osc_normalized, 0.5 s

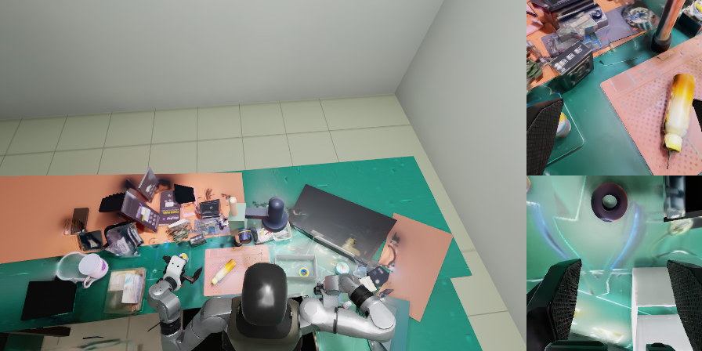R 110 -219 91, 3 0 -100, 1 100 0, 52. L 163 275 166, 75 -33 -58, -38 -93 4, 82. Camera -91 17 1199, 53 2 -85, 7 -100 2

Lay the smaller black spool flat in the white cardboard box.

[-0.069, -0.045, -0.208, 0.003, 0.017, -0.002, -0.27, 0.000, 0.000, 0.000, 0.000, 0.000, 0.000, -1.00]
